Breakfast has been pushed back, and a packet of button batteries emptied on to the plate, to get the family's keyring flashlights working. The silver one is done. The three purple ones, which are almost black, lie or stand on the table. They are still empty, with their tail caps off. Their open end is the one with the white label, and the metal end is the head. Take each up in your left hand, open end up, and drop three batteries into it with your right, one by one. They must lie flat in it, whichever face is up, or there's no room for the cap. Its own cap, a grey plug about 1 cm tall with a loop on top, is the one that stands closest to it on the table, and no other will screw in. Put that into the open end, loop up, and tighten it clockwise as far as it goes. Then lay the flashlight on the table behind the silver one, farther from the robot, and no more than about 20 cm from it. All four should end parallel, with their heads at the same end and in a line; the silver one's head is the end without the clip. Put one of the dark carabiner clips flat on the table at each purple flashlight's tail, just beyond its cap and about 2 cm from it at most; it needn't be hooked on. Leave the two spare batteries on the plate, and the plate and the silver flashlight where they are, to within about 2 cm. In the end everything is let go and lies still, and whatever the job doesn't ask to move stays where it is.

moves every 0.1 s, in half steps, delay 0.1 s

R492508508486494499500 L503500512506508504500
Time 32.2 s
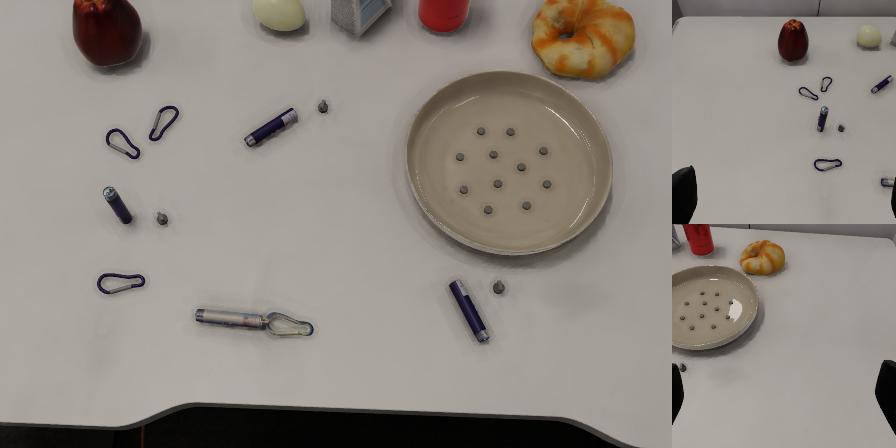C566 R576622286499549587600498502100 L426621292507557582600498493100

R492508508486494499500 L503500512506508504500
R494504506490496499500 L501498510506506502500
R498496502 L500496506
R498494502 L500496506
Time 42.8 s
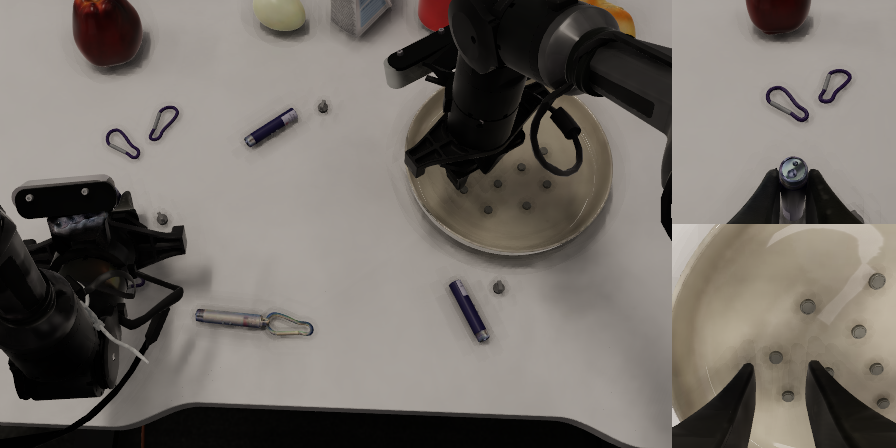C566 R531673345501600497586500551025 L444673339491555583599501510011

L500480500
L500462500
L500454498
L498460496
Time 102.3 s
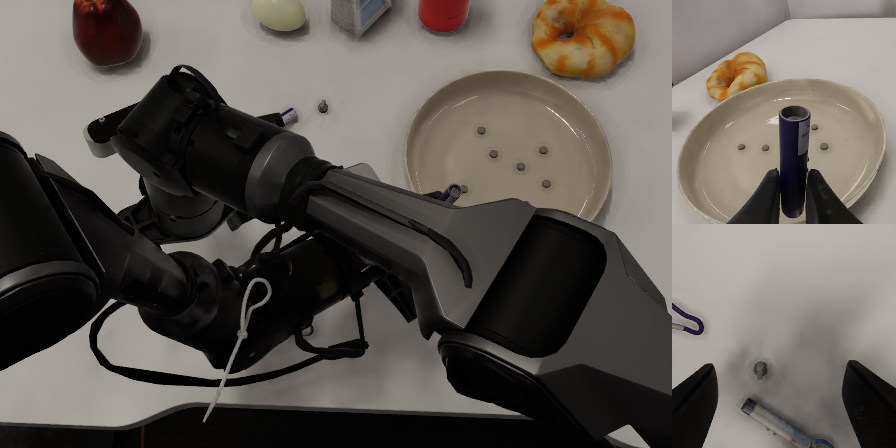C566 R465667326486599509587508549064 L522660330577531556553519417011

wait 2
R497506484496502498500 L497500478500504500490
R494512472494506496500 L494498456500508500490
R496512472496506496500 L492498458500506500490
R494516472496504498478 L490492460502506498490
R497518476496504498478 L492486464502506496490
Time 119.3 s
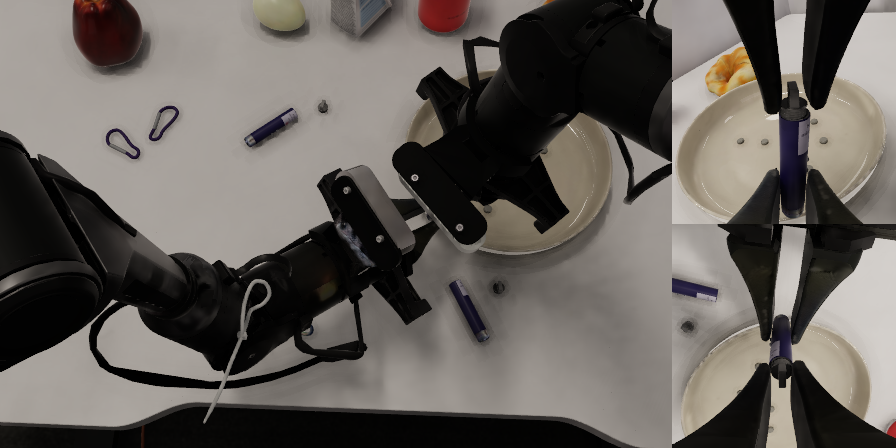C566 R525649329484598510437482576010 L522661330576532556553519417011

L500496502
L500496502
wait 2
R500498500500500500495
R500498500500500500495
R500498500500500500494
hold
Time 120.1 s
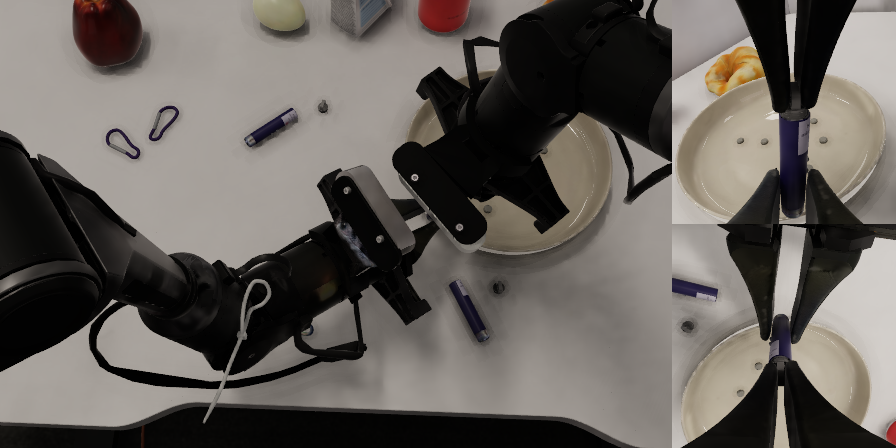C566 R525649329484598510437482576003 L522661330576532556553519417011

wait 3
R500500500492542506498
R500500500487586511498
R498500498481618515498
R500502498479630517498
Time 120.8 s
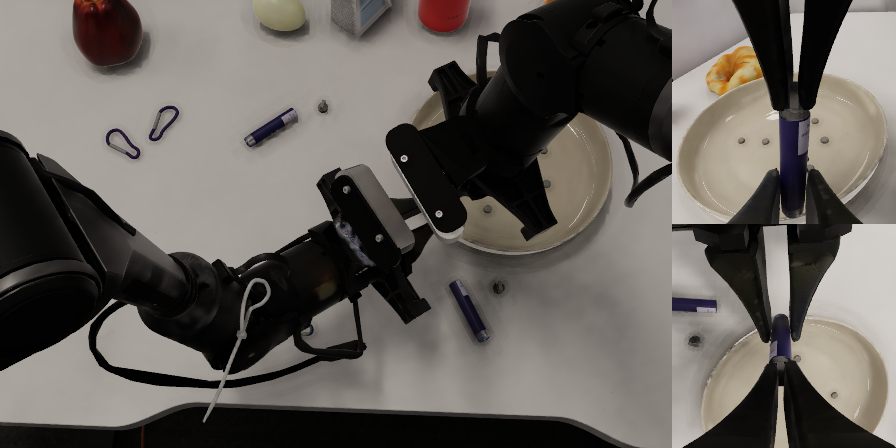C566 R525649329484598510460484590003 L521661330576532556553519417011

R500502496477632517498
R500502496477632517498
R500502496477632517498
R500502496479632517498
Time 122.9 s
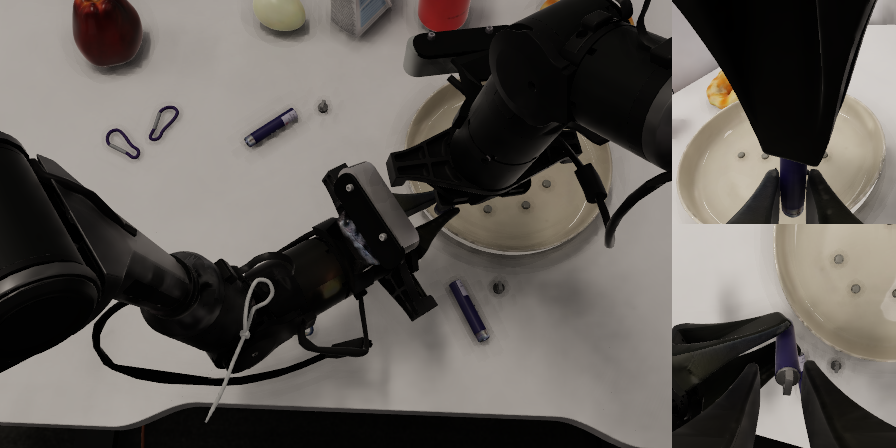C566 R524649327485598510597512521021 L523658331578528556553519417012

R502494500 L490516499494498506490
R500492500 L490516499496498506490
R504474498 L492516498496500506490
R506454496 L492514498496500504490
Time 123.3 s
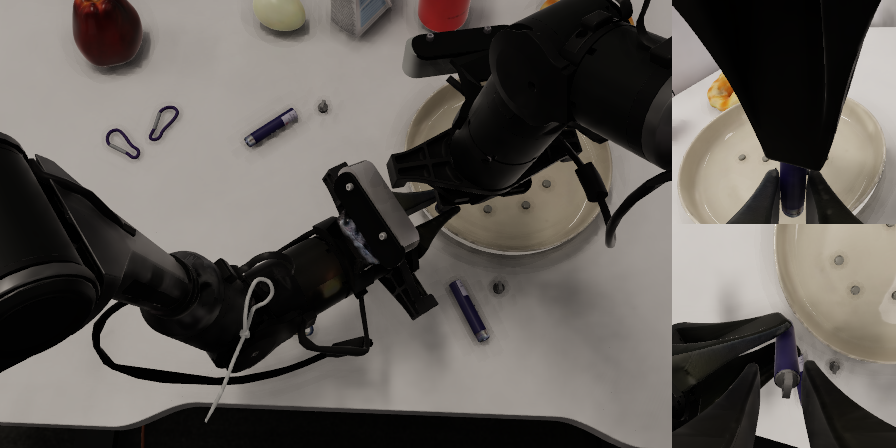C566 R524649327485598510597512522021 L523659331578529556553519417012

R506446498 L494512498
R504444500 L496508498
R502460502 L498504500
R500476502
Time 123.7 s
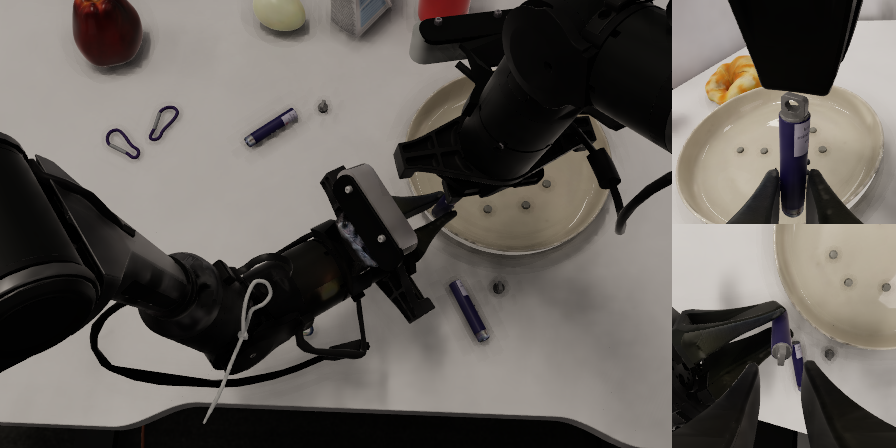C566 R525642326486599509597512522021 L522660330577530556552519417012

R498484504
R498486504
R498486506
R498486506
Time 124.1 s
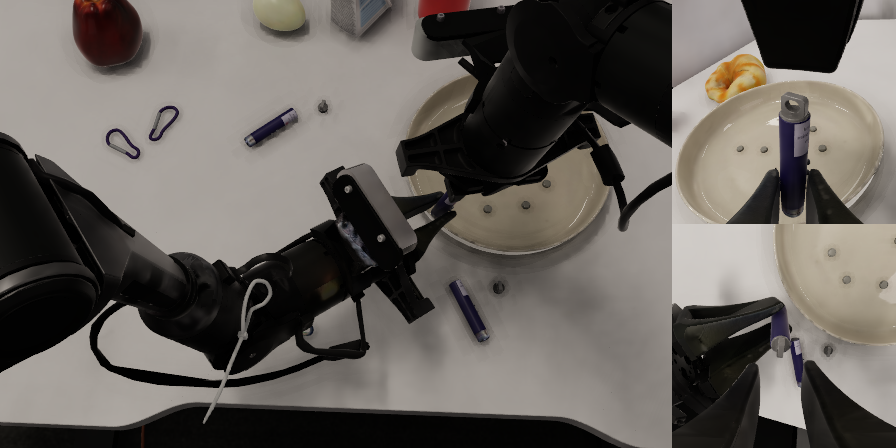C566 R525642326486599509597512522021 L522660330577531556553519417012

R498488504
R498494502
hold
hold
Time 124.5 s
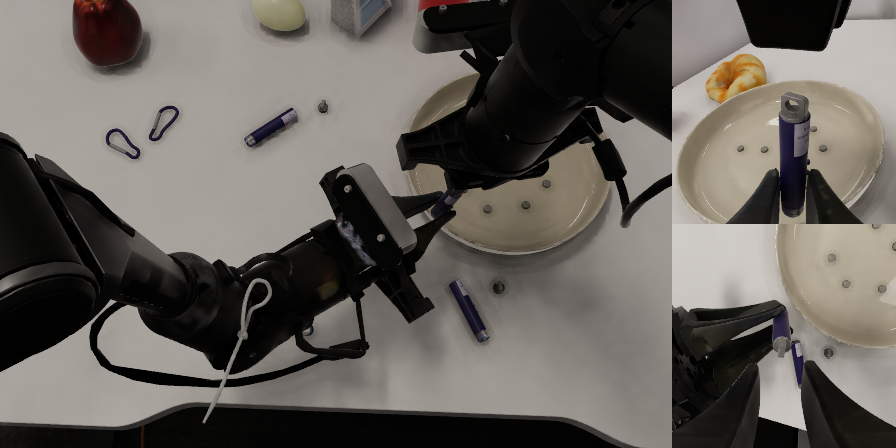C566 R525641327485598510597513522021 L522660330577531556553519417012

hold
R509500522 L482502497495502516490
R520500543 L464504494492506530490
R529516560498498496500 L456506492490508539490
R532536566494492492500 L458504492492508538490
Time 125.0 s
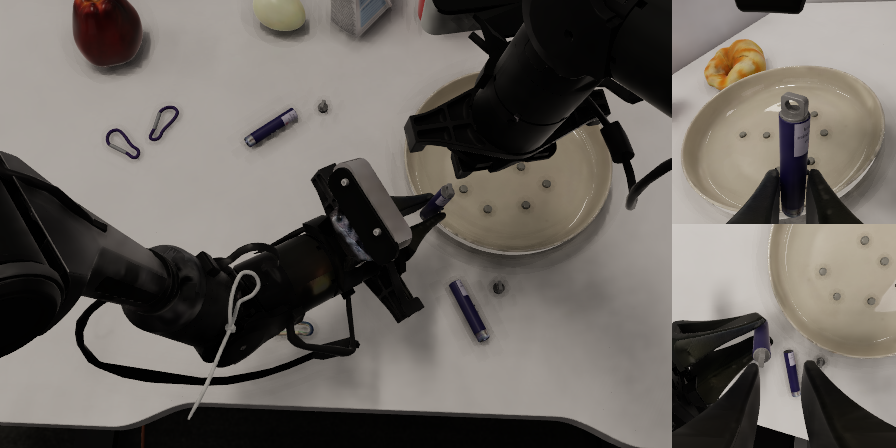C566 R528640333485598512597512523021 L518660330574542553549521415012

R532546566492488492500 L461504490492508534490
R529562556489482489500 L461504490494508532490
R524574545489478487500 L461504490494508532490
R520582539489476487500 L462504492494510532490
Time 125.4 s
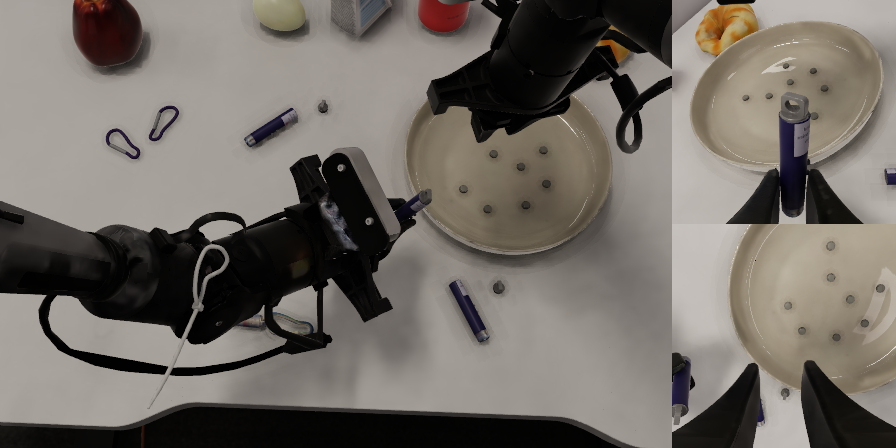C566 R532648343489599507595508530021 L512661328567557548542524412012

R515562525491482488500 L474502493495508524490
R516562527493480488500 L476498497497508522490
R518568533493478488500 L476494499497508524490
R520578537491474488500 L472492500498508528490
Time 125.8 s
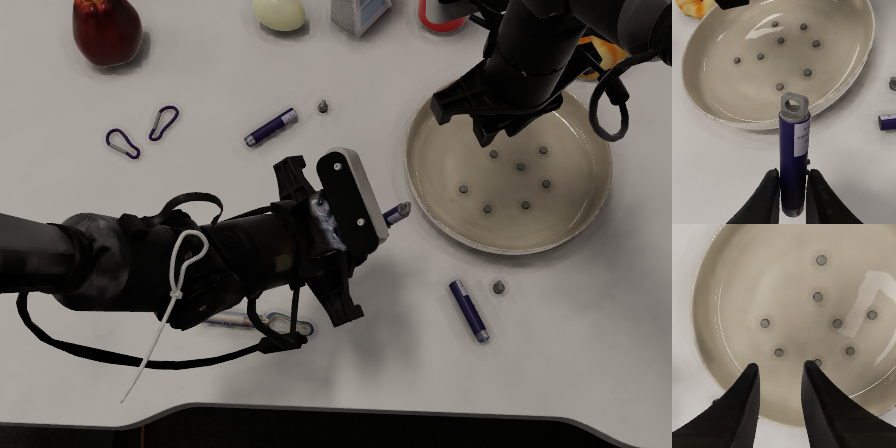C566 R534657347494600503592504539021 L507663327560567543535526410012

R522584535491478488500 L464494498496510534490
R522586533493480490500 L458494496492512540490
R515570523498488494500 L452496495488514543490
R511556517500494498500 L450496495486516545490
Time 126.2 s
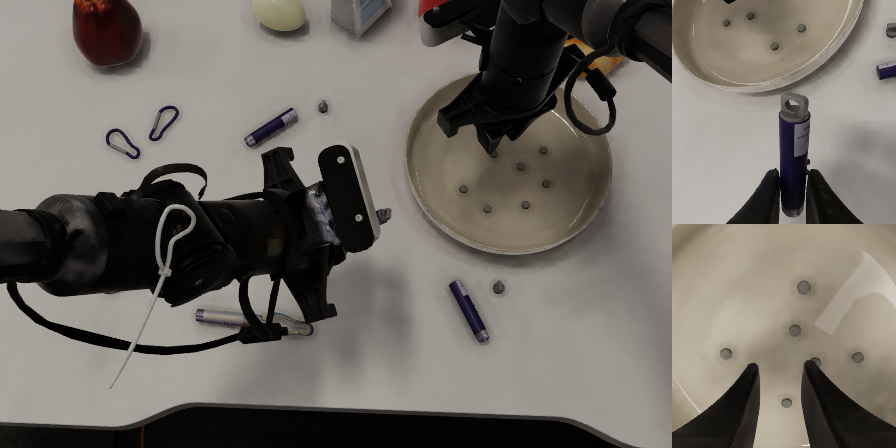C566 R538671352501600496586501551021 L499663326545582536523528407012

R505534514 L451496491486516543490
R501520510 L453496491484514543490
R498512506 L454496493484514543490
R498508504 L454494495484514545490
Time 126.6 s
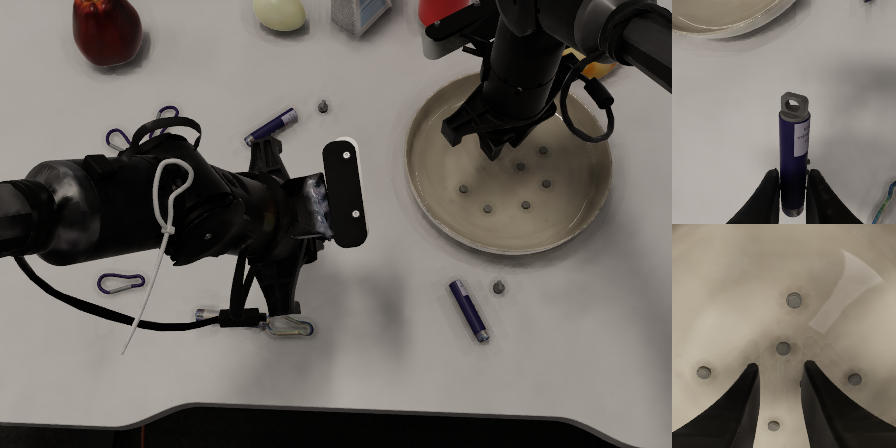C566 R539674353501600497586501551021 L491662324527593525509523403012

R498508504 L454498493482514545490
R498508504 L453504491481514547490
R500506502 L451508491479514547490
L451510491479514547490
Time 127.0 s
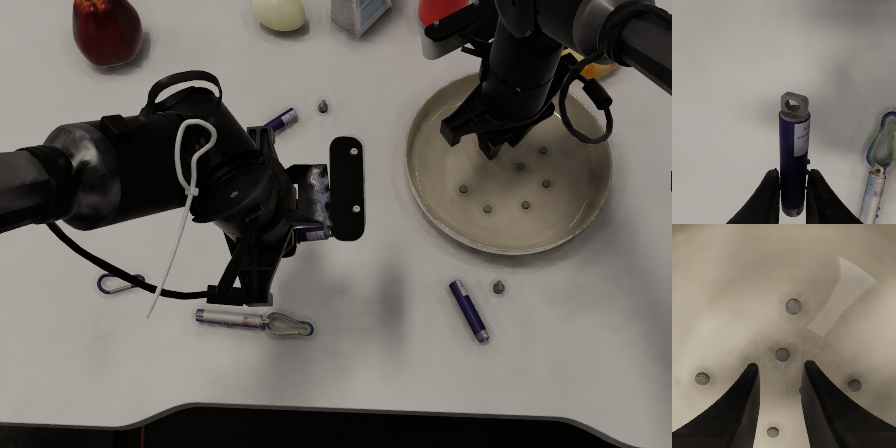C566 R539674354500600497586501551021 L485662324508598516500516401012

L449520489478514545490
L443528487476514545490
L459522490482510533490
L470526494489506521490
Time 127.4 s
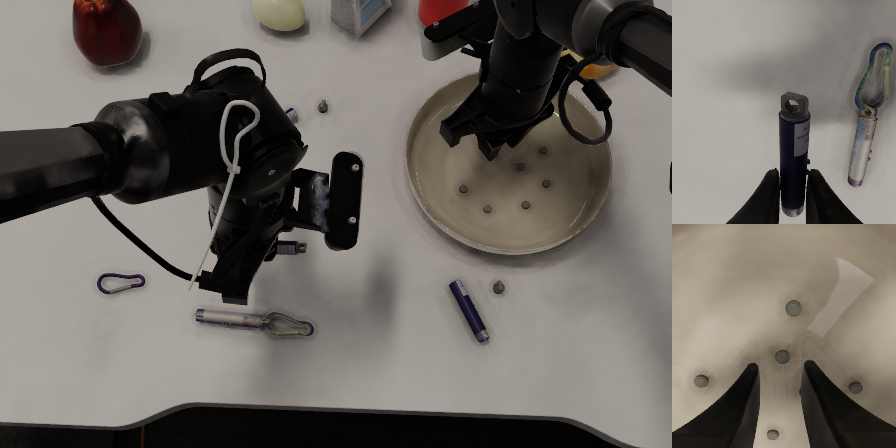C566 R539675354500600498586501551021 L476665322483598504490502401012

L478528495495504510490
L480532497496504506490
L482532495496504504490
L486530497
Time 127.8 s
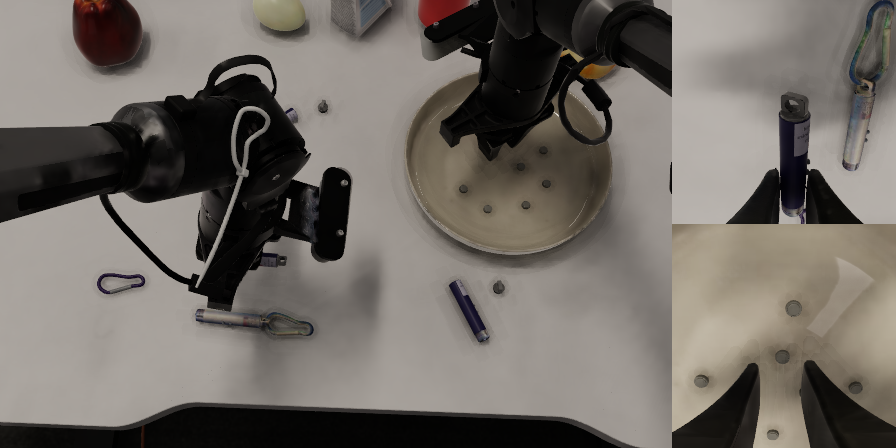C566 R539675354500600498586501551021 L472669321478598502490499401012

L492522496
L492520498
L494520498
L492522498
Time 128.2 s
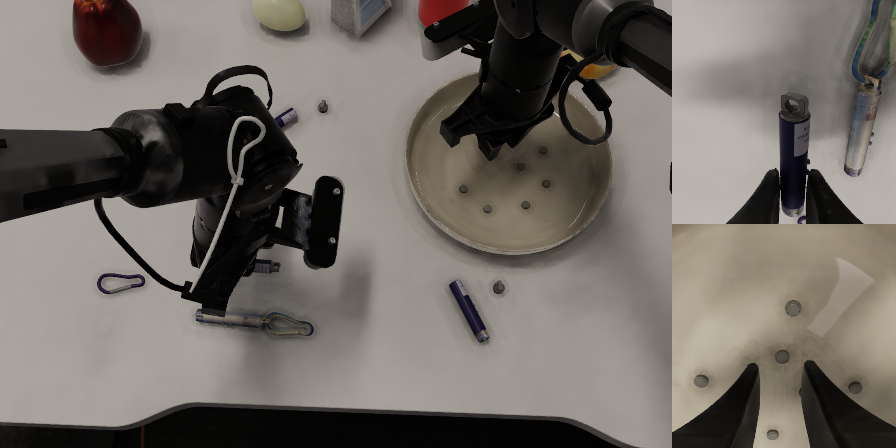C566 R539675354500600498586501551021 L471672321478598502490499401012

L492522496
L494518496
L496514498
L498510498
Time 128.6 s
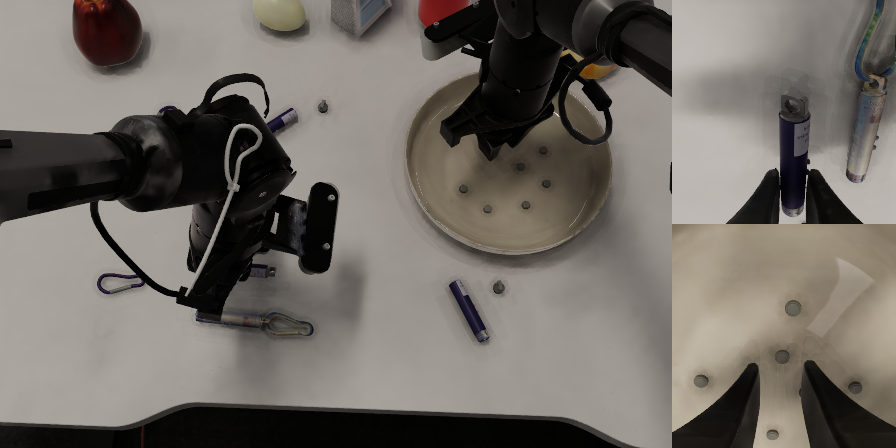C566 R539675354500600498586501551021 L470674321478598502489499401012

L498508498
L498506498
L498506498
L498506498
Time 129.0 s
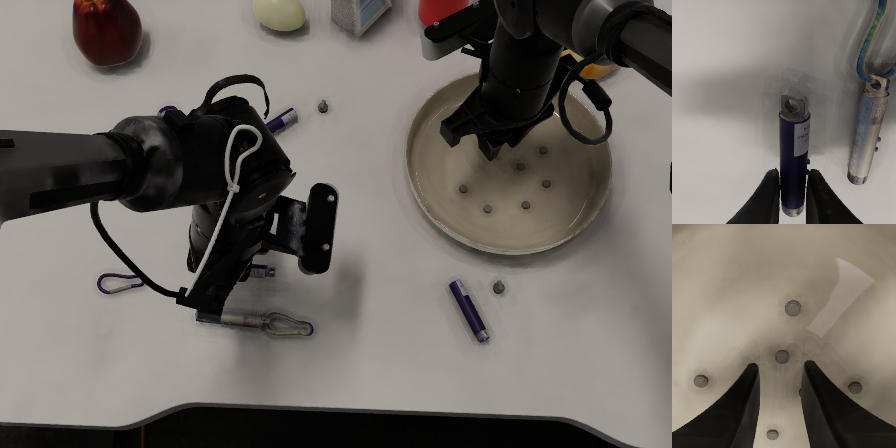C566 R539675354500600498586501551021 L470674321478598502489499401012

hold
hold
hold
hold
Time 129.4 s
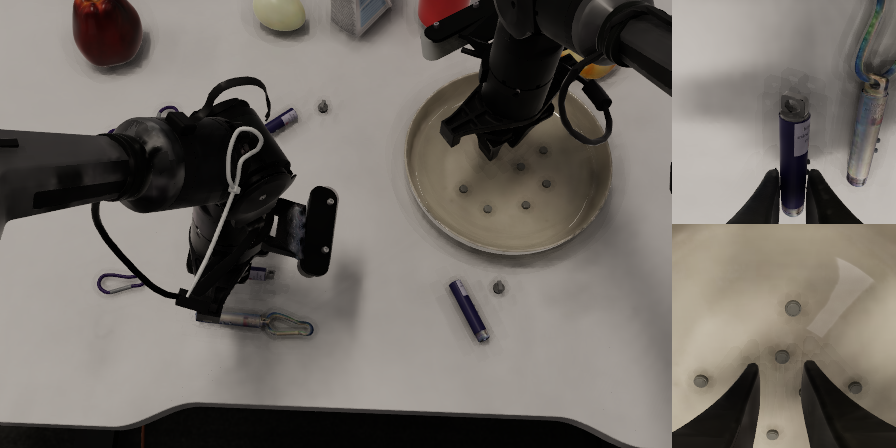C566 R539675354500600498586501551021 L470675321478597501488499401012

L498516500
L496534500
L496538500
L498534500
L500518500
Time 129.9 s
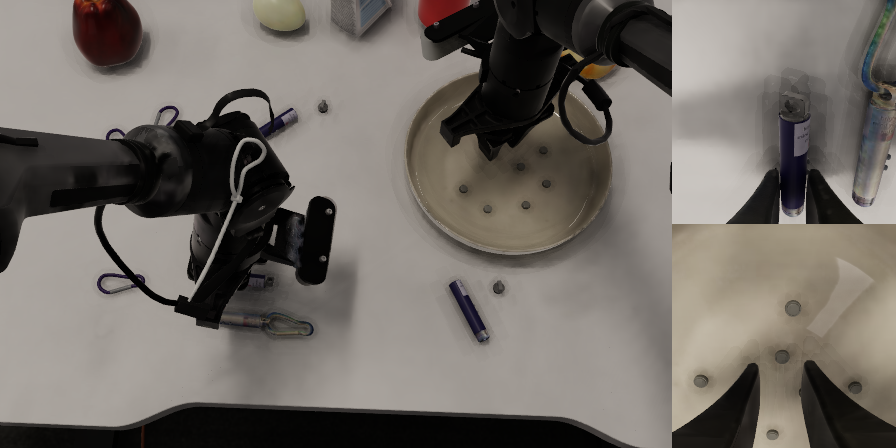C566 R539675354500600498586501551021 L469680321478598501487498401012

L502508502
L500506500498496500514
L500506500498498500513
L500506500498498500510
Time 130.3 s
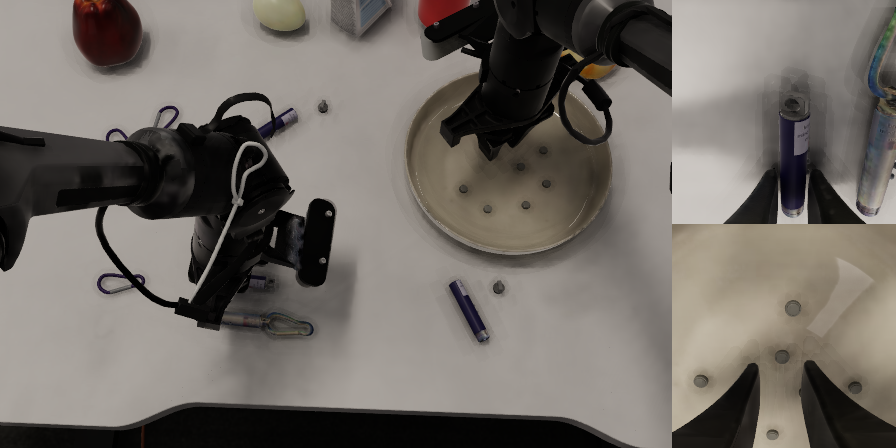C566 R539675354500600498586501551021 L469680321477597501487498401023

L502504500
L502504500
L502504500
L500484500
L496462500
L470452500498496494505
L446446499495496486505
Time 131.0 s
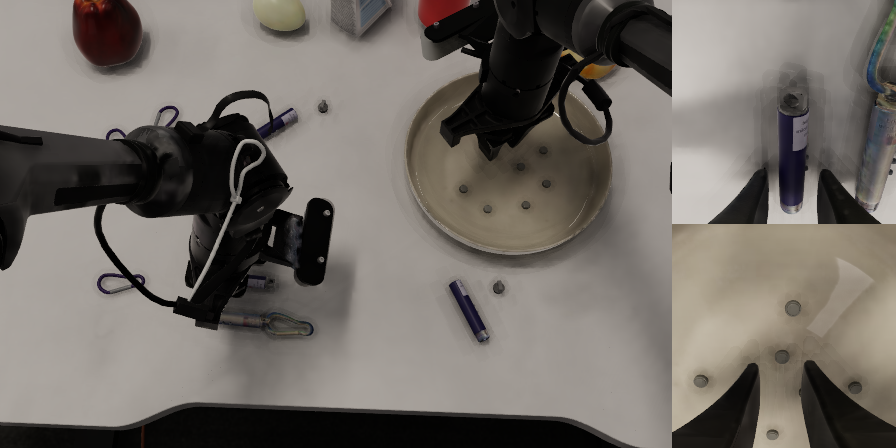C566 R539675354500600498586501551021 L468678321478598501488498401025

L436452495493496484500
L425470490495494480506
L429482492499492478506
L436490493501492478500
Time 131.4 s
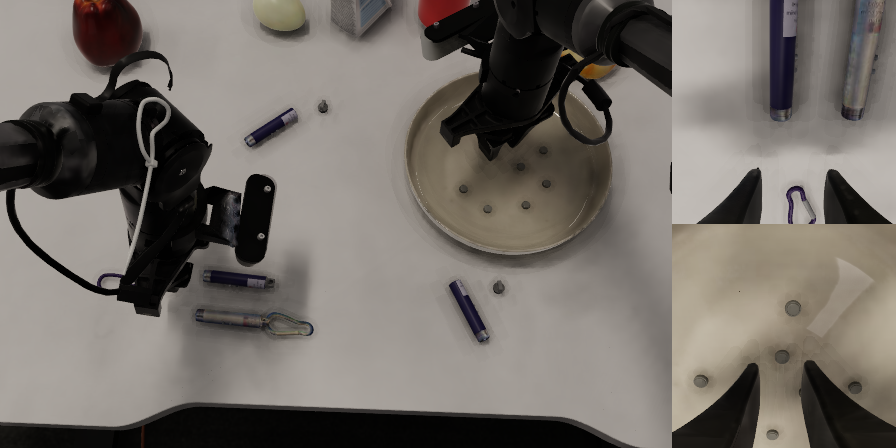C566 R539675354500600498586501551021 L455673320487599495492494400033

L460492498503494484500
L470494500503496488500
L474496499505496490500
L474496499506496492500
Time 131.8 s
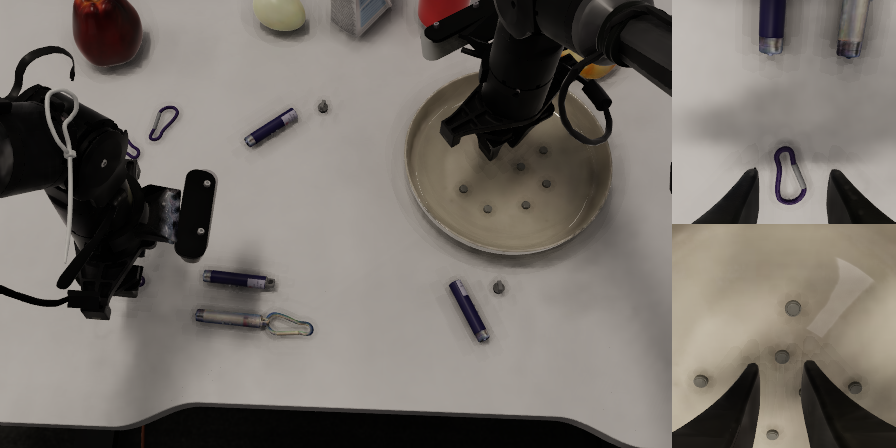C566 R539675354500600498586501551021 L448673320494600495495495400033

L478496499506496492500
L482496501504498494500
L488494501504498494500
L492496500
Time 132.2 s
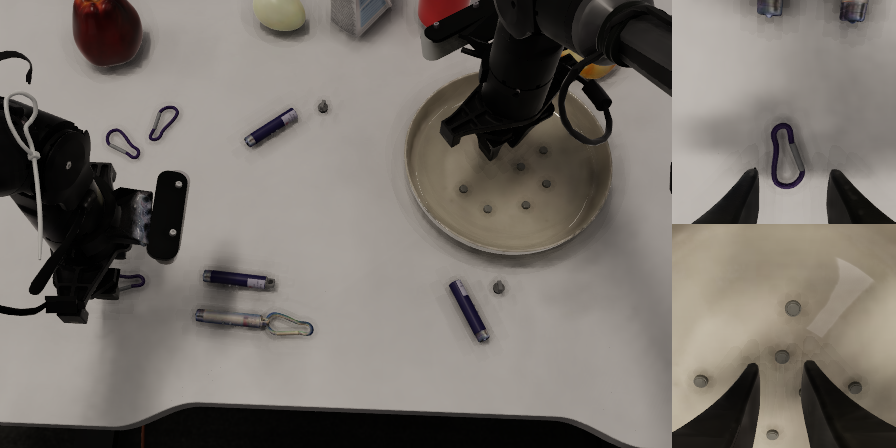C566 R539675354500600498586501551021 L444674319497600496496496400033

L492498500
L490502501
L492502500
hold
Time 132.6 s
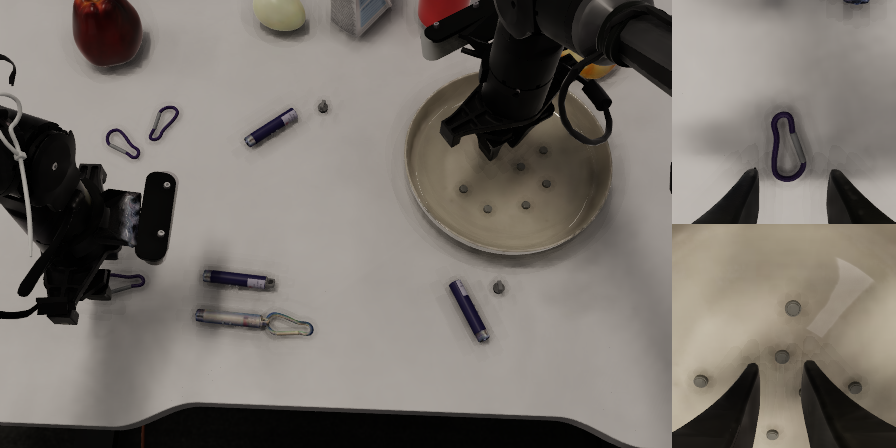C566 R539675354500600498586501551021 L442675320498600497497497400033

hold
L502496498
L502496496
L502496498
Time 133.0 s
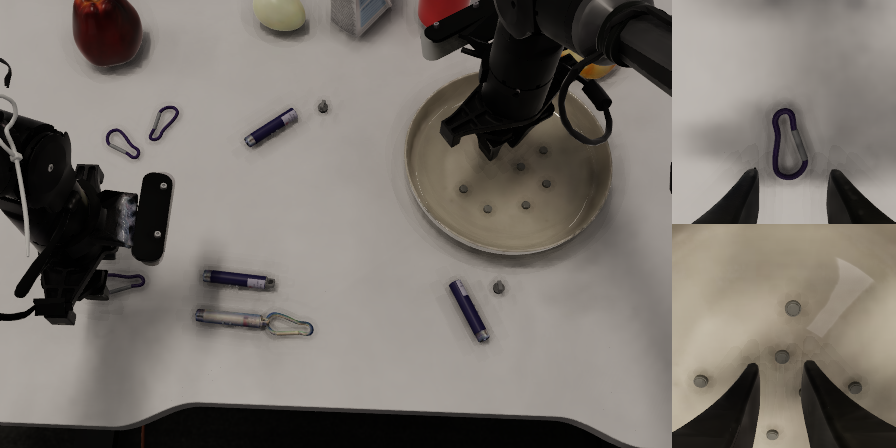C566 R539675354500600498586501551021 L442675319498600497497497400033

L502496500
L502496502
hold
hold
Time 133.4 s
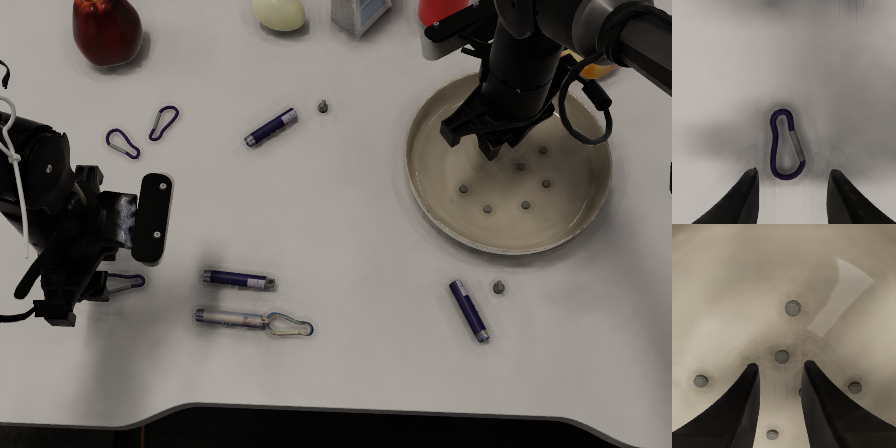C566 R539675354500600498586501551021 L442675319499600497497497400033

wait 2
L500506502
L500512504
L500516504
L500520502
L498530498
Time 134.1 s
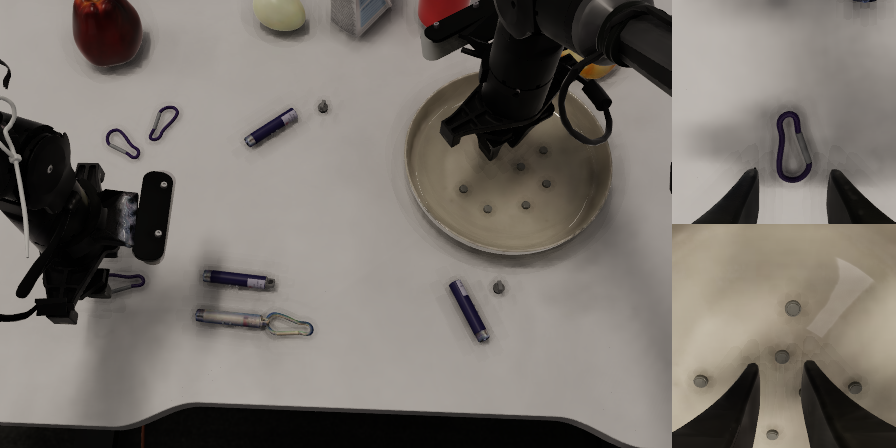C566 R539675354500600498586501551021 L442676321499600499497499400033

L498538496
L496538494
L496534494
L496522496
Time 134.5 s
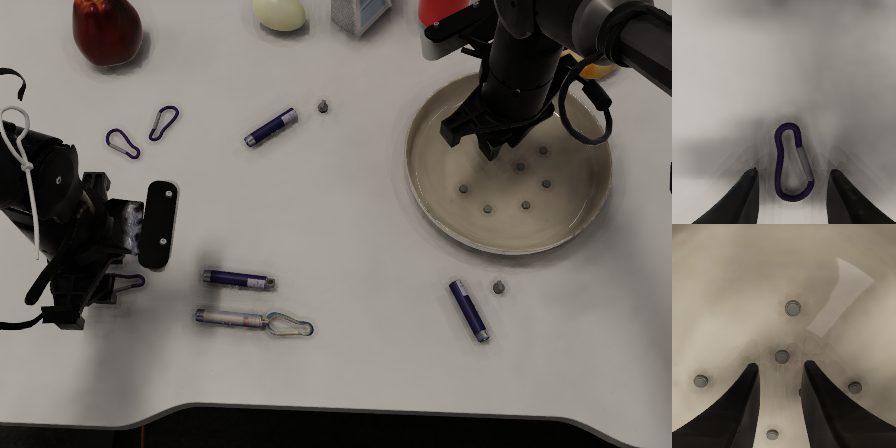C566 R539675354500600498586501551021 L442680320499600499497499400033

L498514496
L498510496498498502467
L498510496498498502467
L496510494498500502481
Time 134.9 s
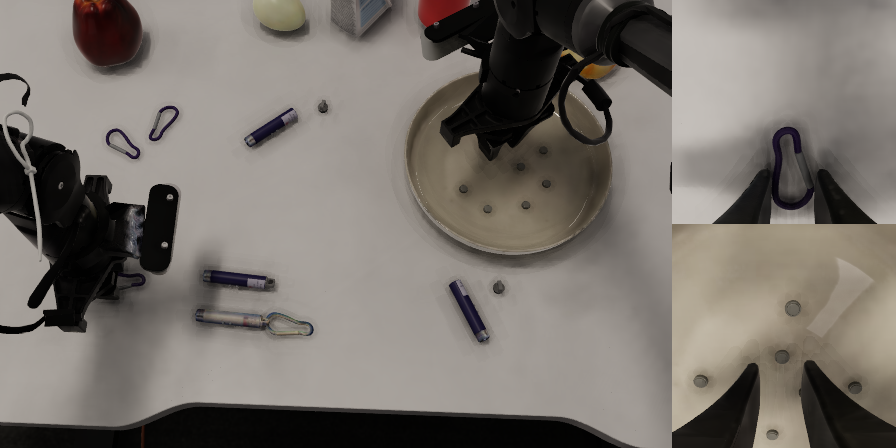C566 R539675354500600498586501551021 L442681320500600499497499400020

L496510494498500502481
L496508494498500500481
L502488494
L504468496
L534448494496504502490
L562432497496508502490
